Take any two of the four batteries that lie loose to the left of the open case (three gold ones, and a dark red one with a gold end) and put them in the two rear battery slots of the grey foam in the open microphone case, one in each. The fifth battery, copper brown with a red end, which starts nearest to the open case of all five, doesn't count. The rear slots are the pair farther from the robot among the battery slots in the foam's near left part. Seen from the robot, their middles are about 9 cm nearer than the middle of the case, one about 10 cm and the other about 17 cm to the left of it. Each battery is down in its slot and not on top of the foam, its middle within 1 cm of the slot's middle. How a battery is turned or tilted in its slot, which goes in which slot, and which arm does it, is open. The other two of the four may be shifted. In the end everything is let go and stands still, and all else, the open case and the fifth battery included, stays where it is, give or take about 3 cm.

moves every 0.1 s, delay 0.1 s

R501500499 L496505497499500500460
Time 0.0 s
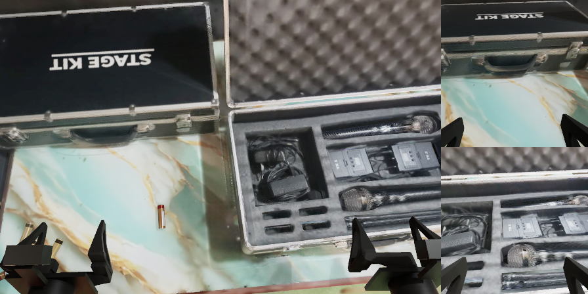C567 R566633273499537593600500501089e563621114 L443632272498537593600501501089e450620113

R503500498 L492510494497500500460
R506499496 L480522487493500500470
R508499494 L471533482489500500490
R512499491 L463544477486500501500
R513499490 L461547475485501500500
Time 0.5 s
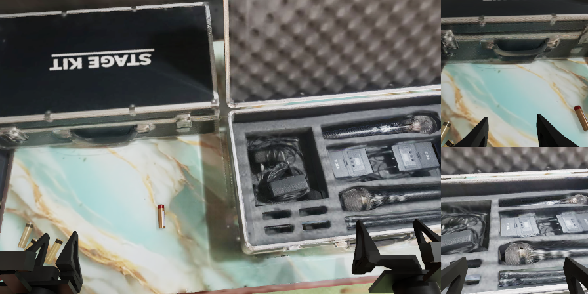C567 R569633272499537593600500501089e564620113 L432642266498547588600501502044e446619111

R513498490 L466543479486501500500
R513498490 L469539484488501500500
R513498490 L480528492492501500500
R513499490 L488522498494501500500
R511499492 L494514503496500500500
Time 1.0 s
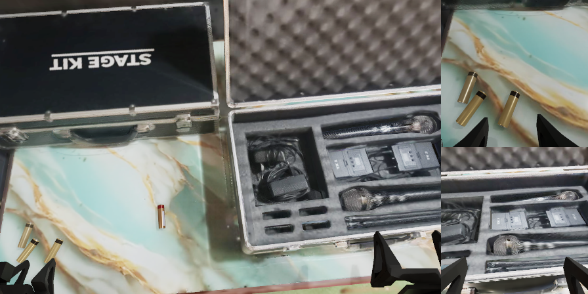C567 R575633267499537593600500501089e566618109 L419660259499563578600500501044e438618110

R509498493 L498509507
R507498495 L499506507
R505498496 L500507505e492501506
R502499498 L500505502e492500503
L499503500
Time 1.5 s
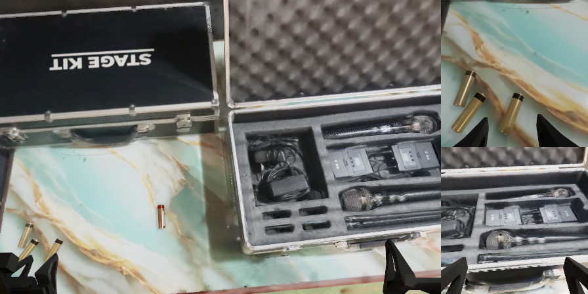C567 R578633265499538593600500501089e568616106 L419662262500564577600499501044e436619113

L499502500
L499502499
hold
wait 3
L499505503498500500500
L500508507
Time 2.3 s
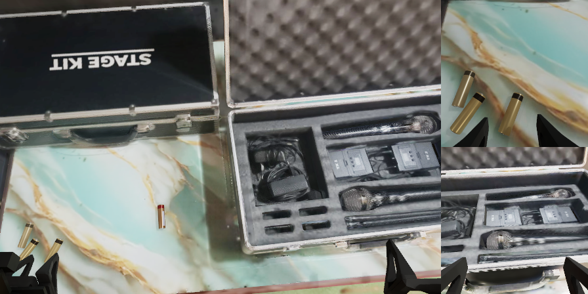C567 R578633265499537593600501501089e568616106 L419662262500564577600499501044e435619114

L500511512498500500500
L501512514498501500500
L500512513
L500509511498500500500
L501507508
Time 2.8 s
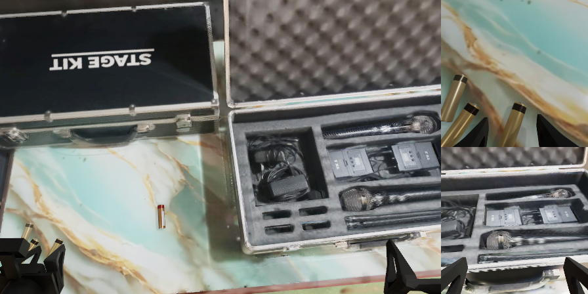C567 R578633265499537593600501501089e568616106 L419669267500567574600499501044e434621119

L501505507
L501504504
L501503503499500501500e494500503
L501501502499500501463e494500502
L500499502500501500463
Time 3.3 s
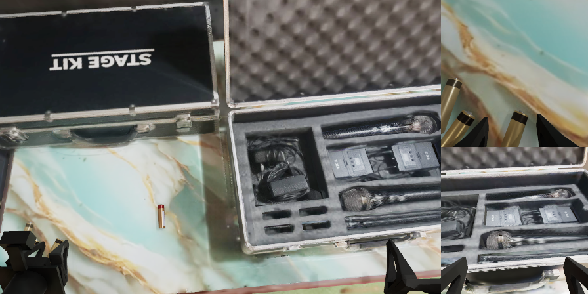C567 R578633265499537593600501501089e568616106 L419670269499568573600501501030e434622122

L501500500500501499477
L501501500500500499494
L501501500499500500494
L501500500499500500494
hold
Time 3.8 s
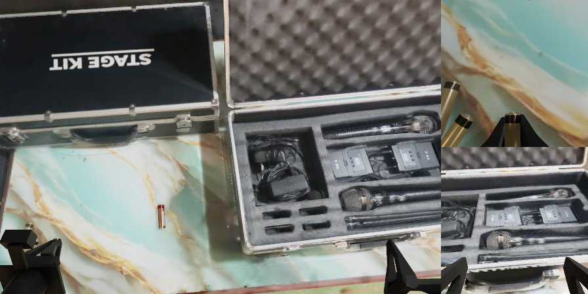C567 R578633265499537593600501501089e568616106 L419670269500568573600500500013e432622122

hold
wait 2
L503493500501502500490
L505486500502504500490
L520473502504510499490
L533466502506515499490
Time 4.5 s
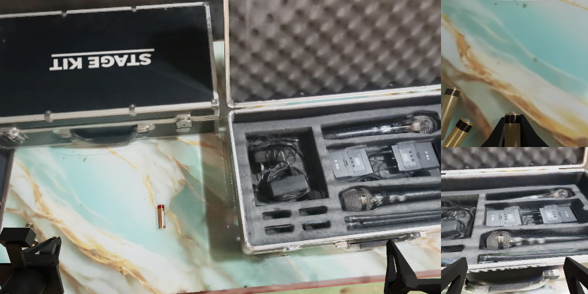C567 R578633265499537593600501501089e568616106 L421666270503567574600500497014e431622122

L550463503507519499490
L558464503508520500490
L564467505508522499490
L564469506507522499490
L562470508506522500490
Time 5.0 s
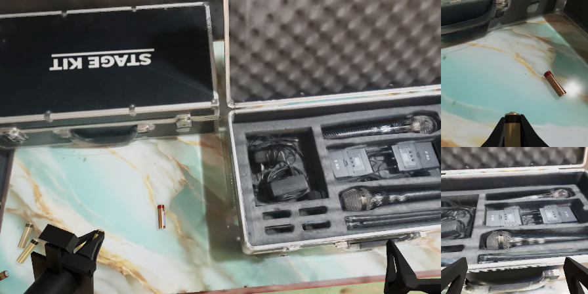C567 R578633265499537593600501501089e568616106 L453650271535557574591498459013e419619124

L563469511507523500490
L565471511505524500490
L563473512503523501490
L564475515500524504490
L567476517499525506490e487504582
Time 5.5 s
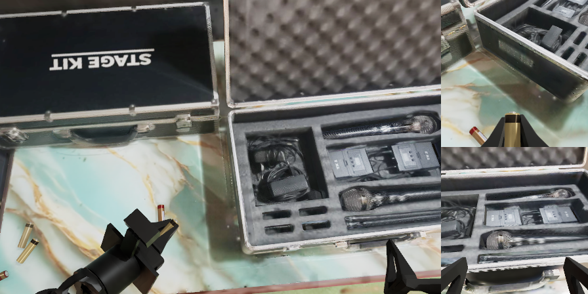C567 R578633265499537593600501501089e568616106 L486638274562554558568501427013e411620143

L574483519496528509490e493501600
L584486522494532512490e501496619
L589499524493535517490e509490634
L595511526491539521490e518483647
L590524523491539524490e522478645
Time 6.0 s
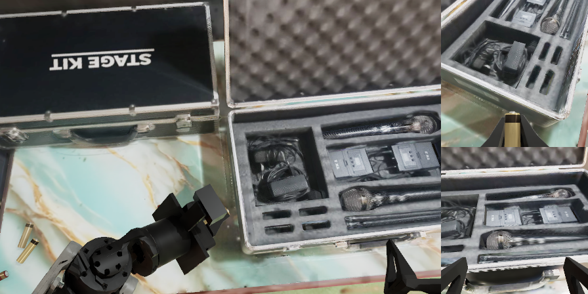C567 R578633265499537593600501501089e568616106 L504636277569560541550501413013e410622164

L585536521490539527490e527474643
L573539518491536526490e526472630
L563540515492534526490e526472617
L551537513494528524490e524475599
L539535512496522522490e523478582
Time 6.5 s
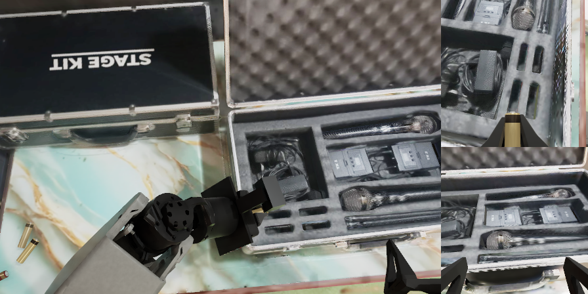C567 R578633265499537593600501501089e568616106 L522644278567572517525500403013e414619189

L529529511497517518490e520482564
L520523509498511514490e517487546
L512514509500506509490e513492528
L506504507501502504490
L503501502
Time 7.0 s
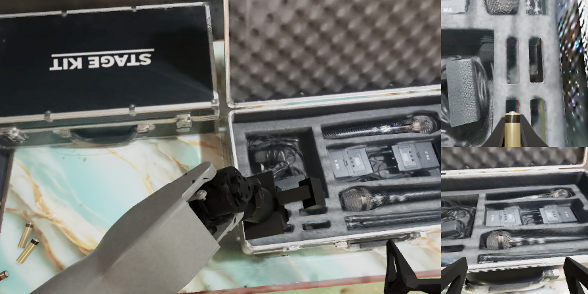C567 R578633265499537593600501501089e568616106 L530653281555583506510500400013e419615205

L502505499
L501504499
L501502499
L501501498
hold
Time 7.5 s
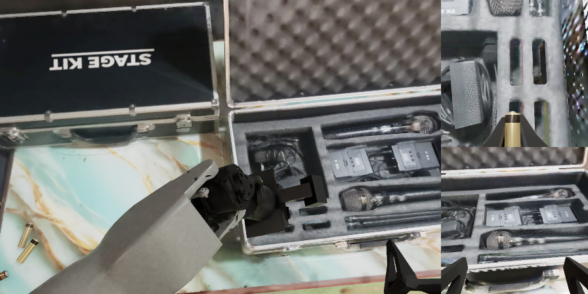C567 R578633265499537593600501501089e568616106 L530654281555583506510500401013e420615206

hold
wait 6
L501503500500500501490
L501507499499500502490
L503507499
L503506500500500502490
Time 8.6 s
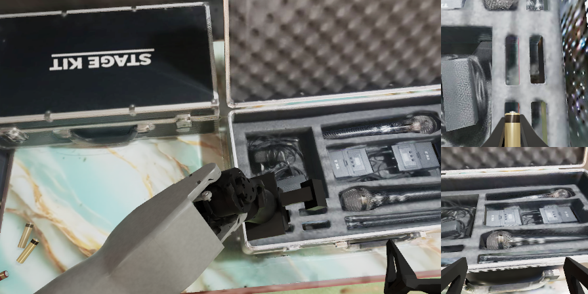C567 R578633265499537593600501501089e568616106 L531657280553585505510499400013e420615206

L503504500
L503503500
L502502500
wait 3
L501501500499500500514
L500501500500500500513
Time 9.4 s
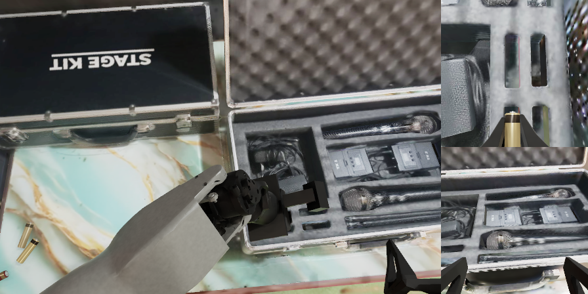C567 R578633265499537593600501501089e568616106 L531658280552585505510500400014e422615206

L500501500500500500511
hold
L499500502
L499500502
L499501501
L498494501501498498500
L497488501502496496500
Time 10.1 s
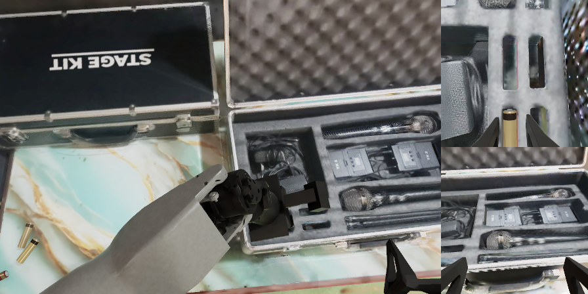C567 R578633265499537593600501501089e568616106 L532657280553585505510500401025e421616205

L492473498503493490500
L488460495504490486500
L466463492506486483514
L451470487506484482514
L434484484506479483508e474512407
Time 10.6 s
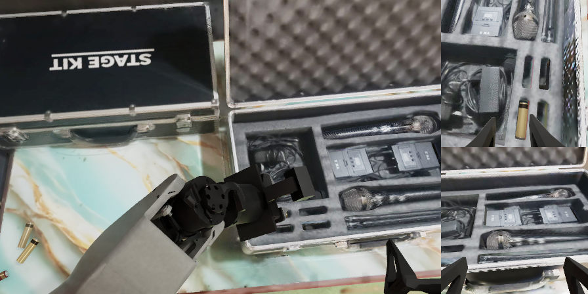C567 R578633265499537593600501501089e568616106 L524640282567570524528505404037e417620190

L418490482507474483500e476508391
L404497481507469485500e479503381
L388502480507463486500e483498372
L373509478505458490500e489494367
L360515474502453493500e497490363
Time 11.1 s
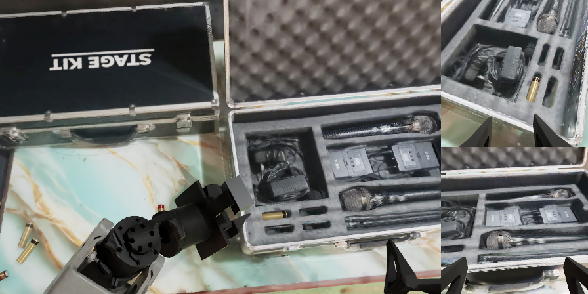C567 R578633265499537593600501501089e568616106 L508639280569561540547505412038e412622169

L348520472499448496500e506488364
L338524469496443499500e516487368
L330528466493440501500e527486374
L325531463490437502500e538488384
L319536461488435502500e546489395
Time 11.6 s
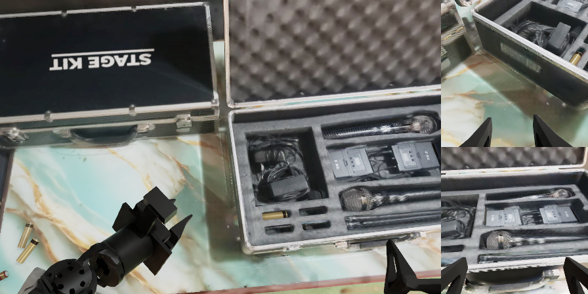C567 R578633265499537593600501501089e568616106 L481642279554558561574503433038e414622145

L317539459487435502500e552491410
L323541457488438502500e555493427
L337542457489443501500e554496447
L372538463492455500500e546499468
L413532474496468499500e535503488
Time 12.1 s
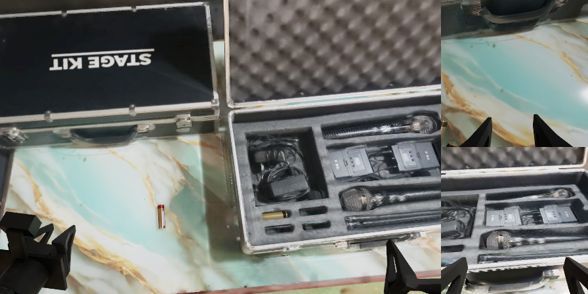C567 R578633265499537593600501501089e568616106 L424652271503566575600501496038e429622124

L462520491499484499500
L491508505501494498500
L492502510501497499500
L494501510
L497502508
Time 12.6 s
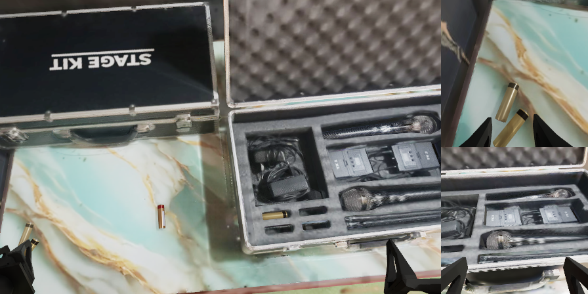C567 R578633265499537593600501501089e568616106 L406662267486569571598500520038e438623123

L498501507
L498499505e491500503
L499497503e491499501
L499497501
L499497501
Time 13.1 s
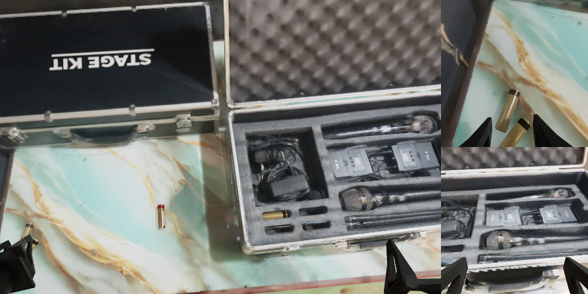C567 R578633265499537593600501501089e568616106 L405663269486568572598499520038e436624125

L499497501
L500497501
L500497501
L500498501
L500498501
L500497501
L500497500
L500497501
L499498501
L500498501
L500498500
L500497501
L500497501
L500498501
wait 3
L499502504499500500500
L498506508
L497510514498500500500
L496511517498500500500
L496509516498500500500
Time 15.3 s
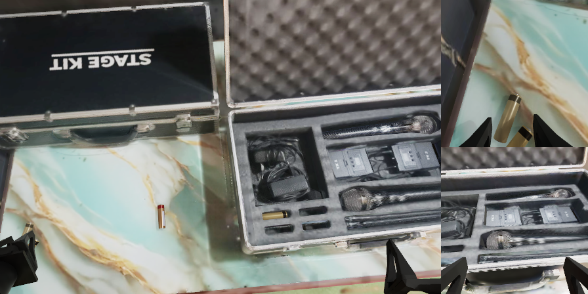C567 R578633265499537593600501501089e568616106 L405667273486570570598499520038e435625128

L496507513e488502514
L497505509499500500500e487500509
L497504507
L496502505499499500496
L497501504
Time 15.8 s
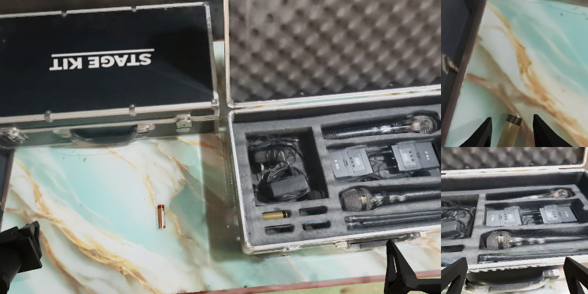C567 R578633265499537593600501501089e568616106 L403670277486572568598499520037e431626133

L499500503500500500486e493499502
L499500501500500500489e492498500
L499501500500501500495
hold
hold
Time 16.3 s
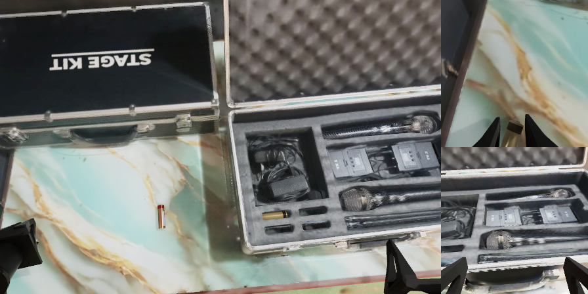C567 R578633265499537593600501501089e568616106 L403669279486571569598499520023e430626134

hold
L499500499500500500494
L500500499500500500494
hold
hold
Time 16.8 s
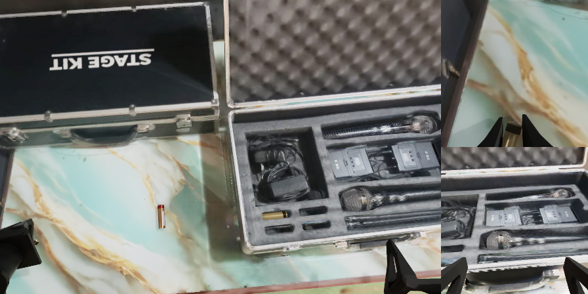C567 R578633265499537593600501501089e568616106 L403669279486571569598499520018e430625134

hold
hold
L500500500499500500489
L499500500500500500489
L500500500500500500493
L500500500500500500494
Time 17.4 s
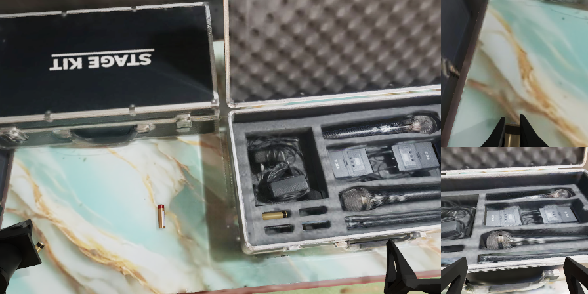C567 R578633265499537593600501501089e568616106 L403669278486571569598499520013e430625134

L500501500500500500494
L500501500500500500494
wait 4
L502494500501501501490
L505487500502503501490
L522476501504507502490
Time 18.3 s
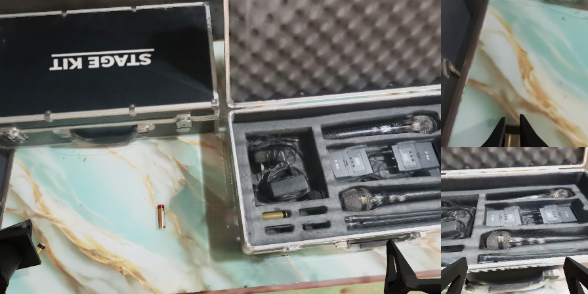C567 R578633265499537593600501501089e568616106 L403669278486571569598500520013e429625134

L537467503507510503490
L554466504510513503490
L561469502510515503490e485492486
L566474501509517502490e481491490
L564474502510518501490
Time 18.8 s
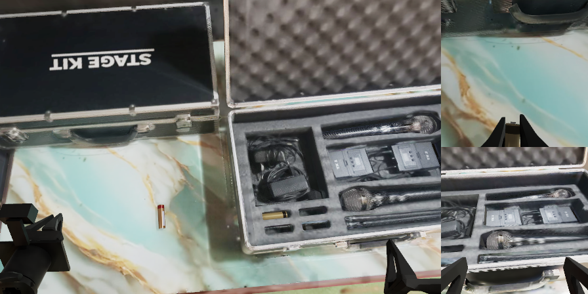C567 R578633265499537593600501501089e568616106 L428655279499561579600503499013e425622128

L563476504509519500490
L564478504508521500490
L566479505506523500490
L564477507506523500490
L564477509504524500490
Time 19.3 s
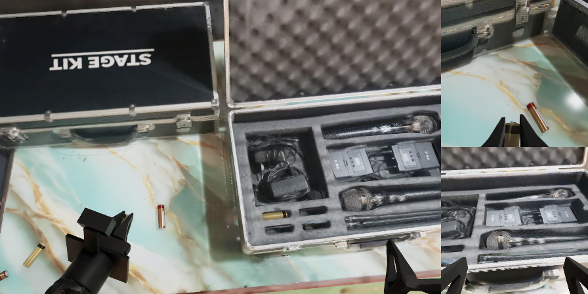C567 R578633265499537593600501501089e568616106 L463647279531551580593503462013e416620131

L565478509503525500490
L564480511501525501490
L563482512500525502490
L567484512498526505490
L576484511496528507490e506502583
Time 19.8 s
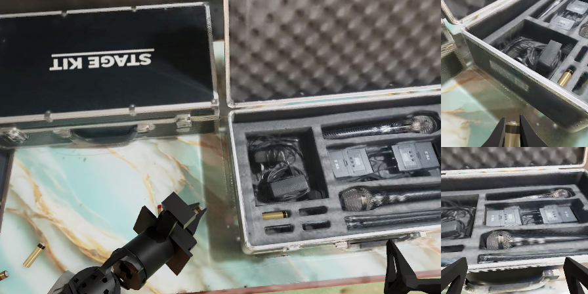C567 R578633265499537593600501501089e568616106 L495640280561551561569503428013e410621152

L584487512494530510490e515500596
L593489514493532512490e525495610
L602496515492533516490e536489622
L612501515491536519490e549482634
L610511513491535521490e554477632
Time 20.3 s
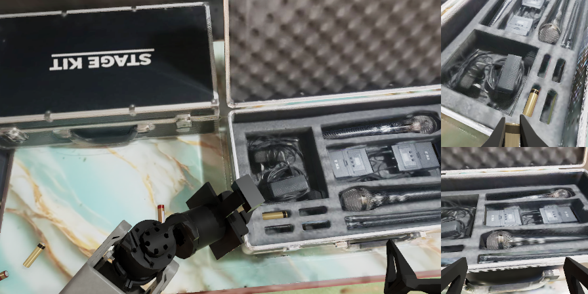C567 R578633265499537593600501501089e568616106 L517640281570560539547502412013e413622175

L606519513491535523490e560472630
L593524511492532523490e556471616
L579526509494528522490e552471603
L564525508496523520490e545474584
L549522508497517517490e538478566
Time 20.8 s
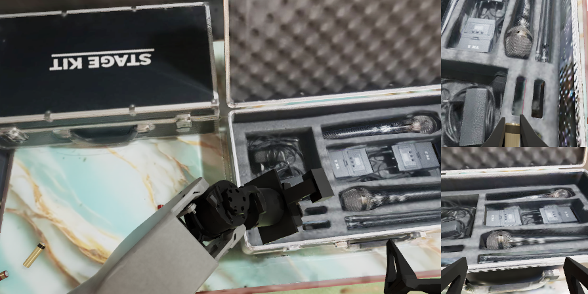C567 R578633265499537593600501501089e568616106 L538647282568571516524499403013e423619198

L535516508499512513490e530483548
L522510507500506509490e521489530
L511500507501501504490
L505498502
L501504500
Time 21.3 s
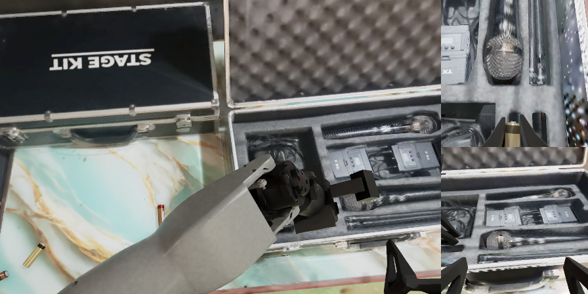C567 R578633265499537593600501501089e568616106 L551653283558581507511500401013e433614214

L502504500500500501490
L502502499
hold
L501497501
L501497501
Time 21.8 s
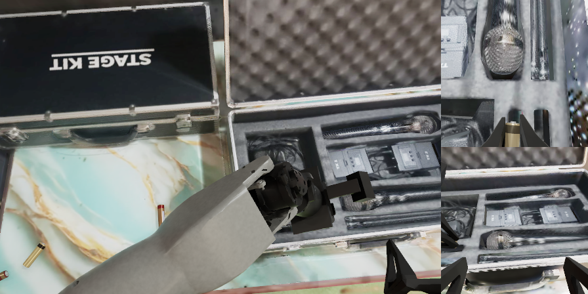C567 R578633265499537593600501501089e568616106 L550655283557582506512500401013e433614214

L501498501
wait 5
L502501500
L503503499500500501490
L503504499500500502490
L503505498
L502504500500500502490
L501503501
L501501501
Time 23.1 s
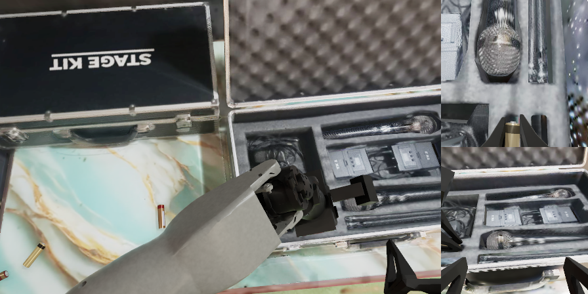C567 R578633265499537593600501501089e568616106 L551657282555583506511500401013e435614214

hold
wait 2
L500500501500500500514
L500500500500500500514
L500500500500500500511
hold
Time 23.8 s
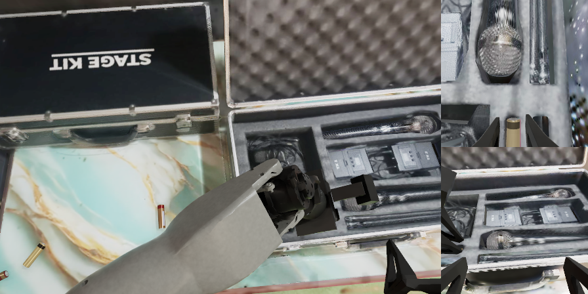C567 R578633265499537593600501501089e568616106 L551657282555583506511500401025e435614214

hold
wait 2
L500496499499502498500
L498491499498504497500
L487479499497507493500
L477469501497509489500
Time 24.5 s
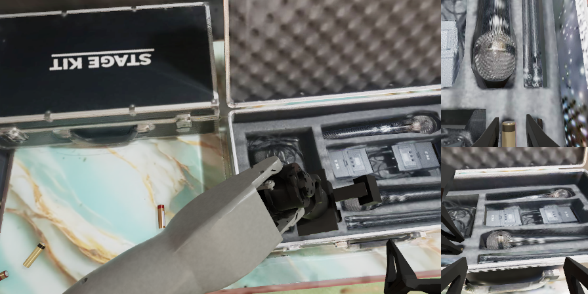C567 R578633265499537593600501501089e568616106 L553653280560580500504497400025e431614213

L458467503500499490531
L446469503503488492531
L446478492503483492518
L451492482501482494500
L456498484501485495500e472512445
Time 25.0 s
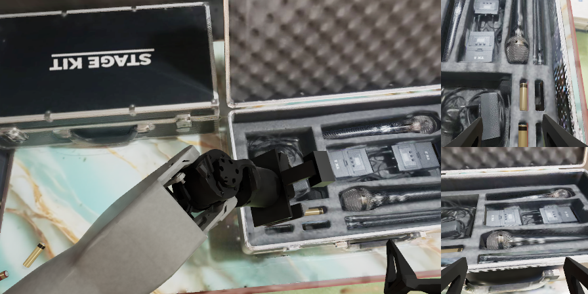C567 R578633265499537593600501501089e568616106 L532637284570570513518501402054e416613205

L461493487501489493500e474507452
L471496491501493495500
L479502494500496498500
L491502497
L499499497
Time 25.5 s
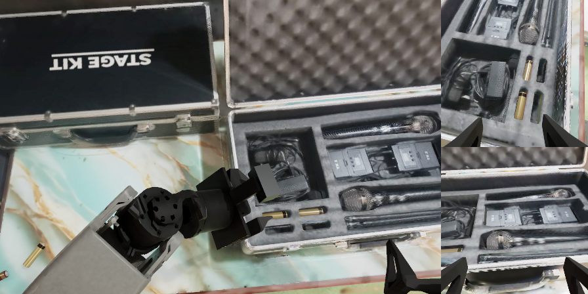C567 R578633265499537593600501501089e568616106 L518635280572564525532500405055e407616188

hold
hold
hold
hold
hold
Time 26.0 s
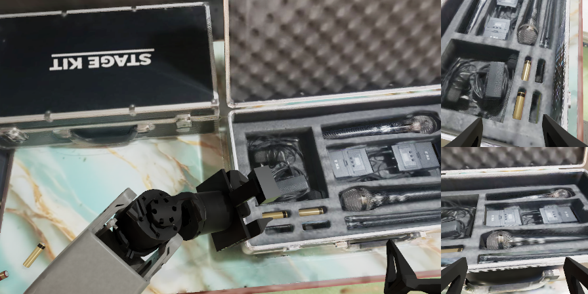C567 R578633265499537593600501501089e568616106 L518635280573564525532500405055e407617187

hold
hold
hold
hold
hold
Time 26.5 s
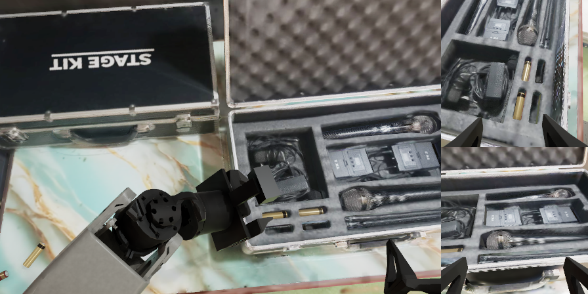C567 R578633265499537593600501501089e568616106 L518635280573564525532500405055e407617187

hold
hold
hold
hold
hold
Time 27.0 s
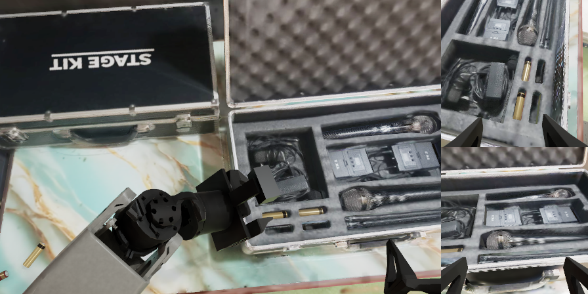C567 R578633265499537593600501501089e568616106 L518635280573564525532500405055e406617187

done
